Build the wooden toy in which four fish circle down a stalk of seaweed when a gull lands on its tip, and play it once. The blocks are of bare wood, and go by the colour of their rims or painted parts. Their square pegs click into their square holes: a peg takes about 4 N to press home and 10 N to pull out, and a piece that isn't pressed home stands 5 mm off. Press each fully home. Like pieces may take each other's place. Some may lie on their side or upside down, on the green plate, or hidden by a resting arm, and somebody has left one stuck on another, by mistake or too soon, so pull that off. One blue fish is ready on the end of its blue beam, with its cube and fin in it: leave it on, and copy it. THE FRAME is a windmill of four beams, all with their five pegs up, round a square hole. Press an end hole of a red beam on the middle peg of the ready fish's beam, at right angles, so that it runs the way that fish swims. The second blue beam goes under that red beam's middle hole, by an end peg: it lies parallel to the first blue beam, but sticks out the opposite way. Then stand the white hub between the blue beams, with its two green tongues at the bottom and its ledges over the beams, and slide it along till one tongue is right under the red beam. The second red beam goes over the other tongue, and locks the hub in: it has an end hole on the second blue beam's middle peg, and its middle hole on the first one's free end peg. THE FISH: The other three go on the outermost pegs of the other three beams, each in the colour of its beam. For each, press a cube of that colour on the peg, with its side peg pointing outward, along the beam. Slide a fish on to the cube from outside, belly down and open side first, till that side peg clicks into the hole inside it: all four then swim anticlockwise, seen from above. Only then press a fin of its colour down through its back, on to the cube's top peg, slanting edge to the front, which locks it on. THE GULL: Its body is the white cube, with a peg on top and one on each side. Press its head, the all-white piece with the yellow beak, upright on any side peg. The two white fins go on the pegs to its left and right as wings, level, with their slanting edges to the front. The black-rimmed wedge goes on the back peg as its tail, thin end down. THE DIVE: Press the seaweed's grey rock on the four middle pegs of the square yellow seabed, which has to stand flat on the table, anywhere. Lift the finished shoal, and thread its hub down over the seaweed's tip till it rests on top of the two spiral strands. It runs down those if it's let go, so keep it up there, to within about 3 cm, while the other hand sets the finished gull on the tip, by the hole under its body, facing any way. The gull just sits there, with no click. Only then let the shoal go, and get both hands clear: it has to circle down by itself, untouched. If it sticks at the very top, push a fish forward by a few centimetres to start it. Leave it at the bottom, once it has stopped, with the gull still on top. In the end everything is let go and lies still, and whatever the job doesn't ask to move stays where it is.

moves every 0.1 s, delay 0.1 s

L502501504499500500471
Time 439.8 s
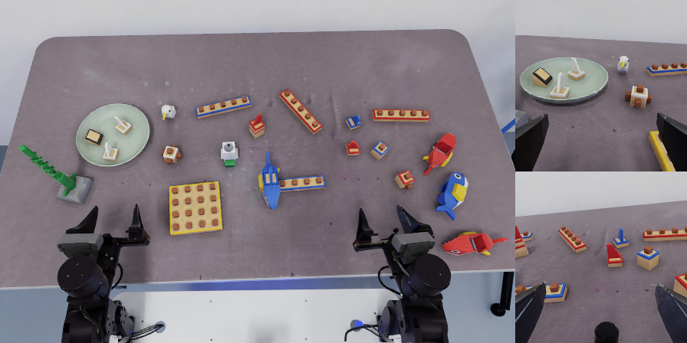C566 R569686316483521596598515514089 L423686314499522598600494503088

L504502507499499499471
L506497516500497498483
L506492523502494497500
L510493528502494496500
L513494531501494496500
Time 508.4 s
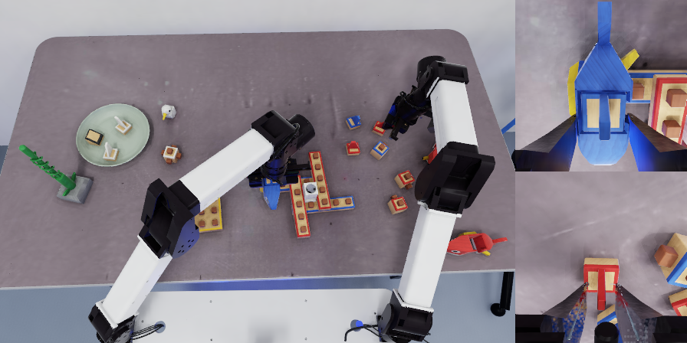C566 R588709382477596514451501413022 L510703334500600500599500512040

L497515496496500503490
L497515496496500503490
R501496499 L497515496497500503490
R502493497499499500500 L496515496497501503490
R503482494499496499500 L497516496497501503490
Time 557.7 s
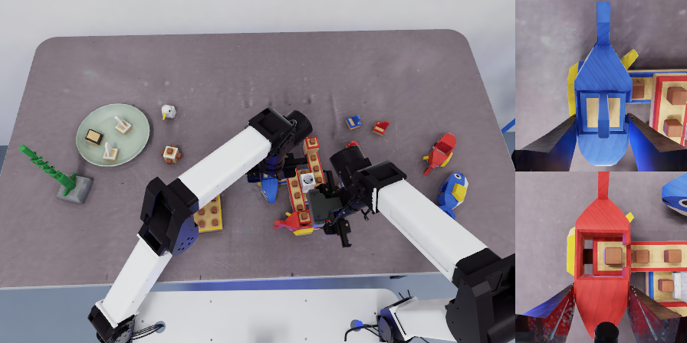C566 R536701312464593497486498599040 L508703338499600504599500516040

R498490542518506501490 L501515482491504502490
R498490542518506501490 L501515482491504502490
R499492534514505500490 L501515482491504502490
R499493525511503500490 L501515482491504502490
R500496512505502500490 L501515482491504502490
R500499499500500500490 L501515481491504502490
R501500496499500500490 L501515482491504502490
R501501493498499500490 L501515482491504502490
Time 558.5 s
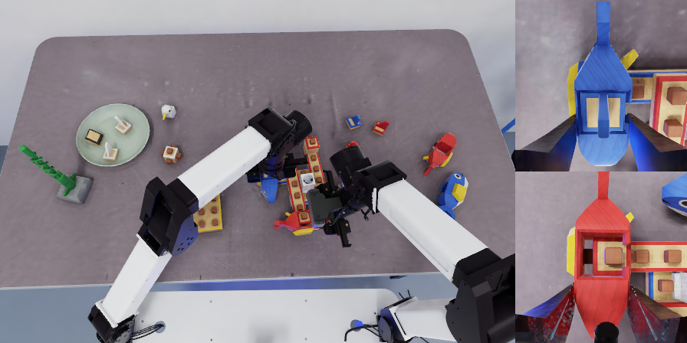C566 R535700312464593497485498599040 L508703338499600504599500515040

R501501491 L501515482491503502490
R501501490499501500490 L501515482491503502490
R501501487 L501515482491503502490
R501502485498502500490 L500515482491502502490
R501501485 L500515482491502502490
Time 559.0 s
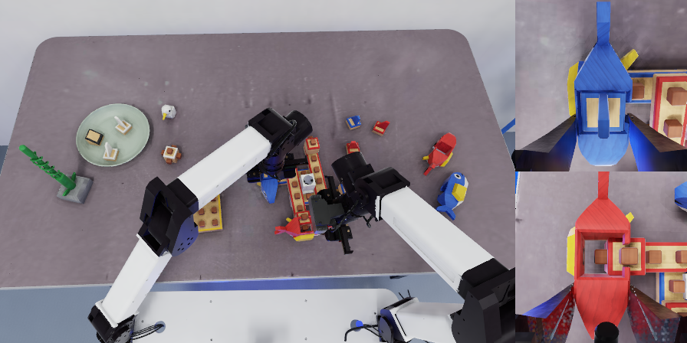C566 R536700308463593496486499599040 L508703338499600504599500514040

R500501485498503500490 L501515482491502502490
R499501487 L501515482491502502490
R500502490 L501515482491502502490
R500501494 L501515482491502502490
R500501497 L500515482491502502490
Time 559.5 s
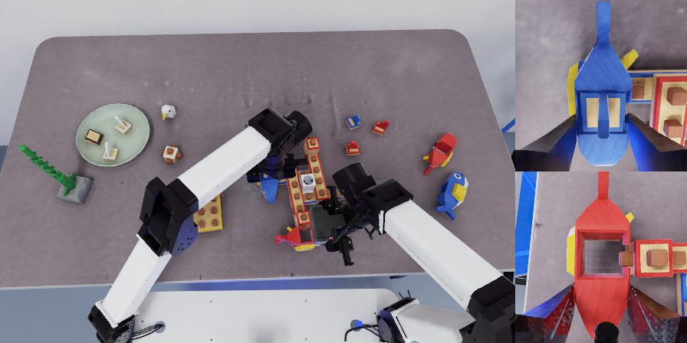C566 R536700303463593496489500599040 L508703338499600504599500514040

L501515482491502502490
L501515482491502502490
L500515482491502502490
L501515482491502502490
L501515482491502502490
L501515482491502502490
L501515482491502502490
R500500502 L501515482491502502490
R500500504500499500490 L501515482491502502490
R500500506 L501515482491502502490
R500500507501498501490 L501515482491502502490
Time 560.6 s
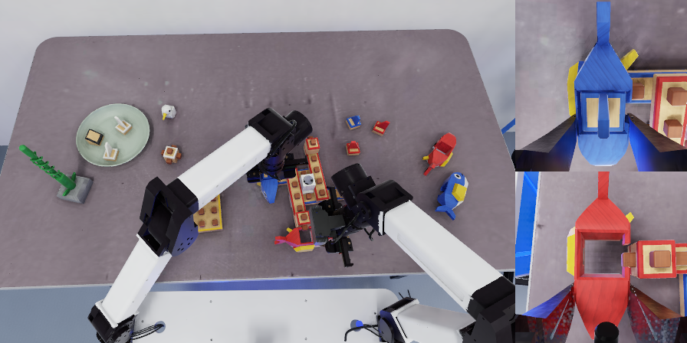C566 R536701303463593495489501599040 L508703338499600504599500514040

R500500507 L501515482491502502490
R500500507 L501515482491502502490
R499500507501498500490 L501515482491502502490
R499499507 L501515482491502502490
R500499508 L501515482491502502490
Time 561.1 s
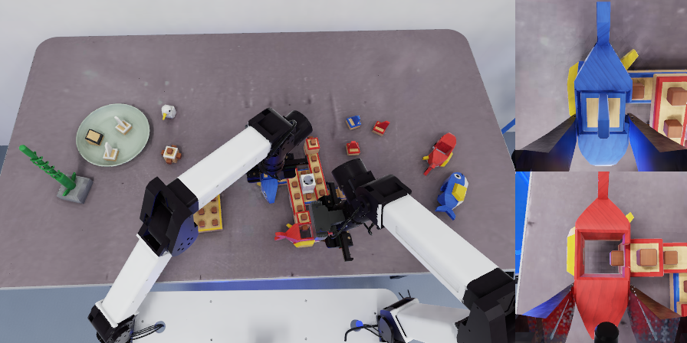C566 R536701305463593495487500599040 L508703338499600504599500514040

R500500509501498500490 L500515482491502502490
R499499510 L500515482491502502490
R498499510 L501515482491502502490
R499500508 L501515482491502502490
R499500507 L501515482491502502490
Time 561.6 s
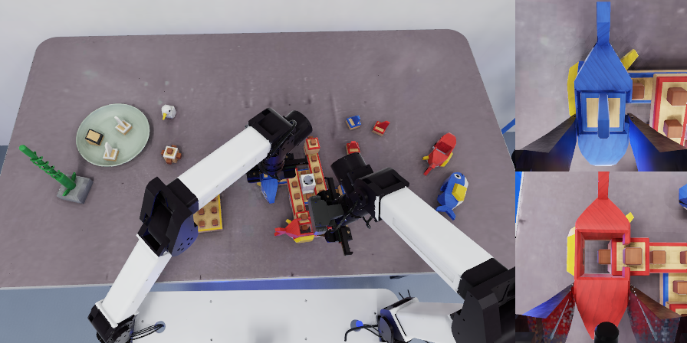C566 R536701308464593495486500599040 L508703338499600504599500514040

R499500507 L501515482491502502490
R499500506 L501515482491502502490
R499500506 L501515482491502502490
R499500506 L501515482491502502490
R499500505 L501515482491502502490
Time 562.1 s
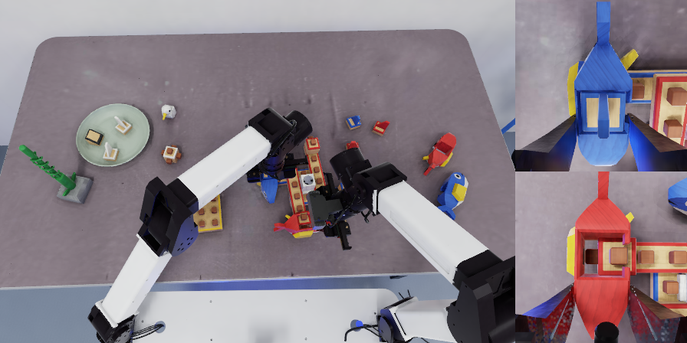C566 R535701311464593495486499599040 L508703338499600504599500514040

R499500504 L501515482491502502490
R499500503 L501515482491502502490
R500500502 L500515482491502502490
R500500502 L500515482491502502490
R499500502 L501515482491502502490
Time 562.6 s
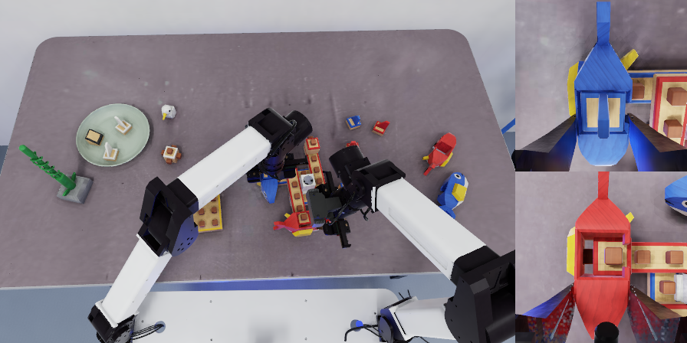C566 R535701312464593495486500599040 L508703338499600504599500514040

R499500502 L501515482491502502490
R500499502 L500515482491502502490
L501515482491502502490
L501515482491502502490
L501515482491502502490
R499499504502500501490 L501515482491502502490
